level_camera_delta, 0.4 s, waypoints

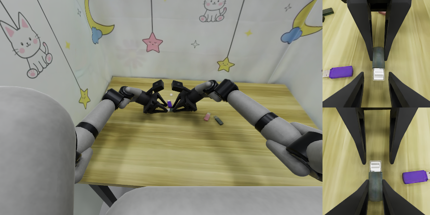R 62 514 494, -71 71 -1, 0 1 100, 18. L 18 511 497, 84 54 1, 1 0 -100, 33. Base. Camera 555, 0 72 70, 100 0 0

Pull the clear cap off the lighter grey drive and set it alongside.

R500500500500500500482 L503503498499500499499 B500500500
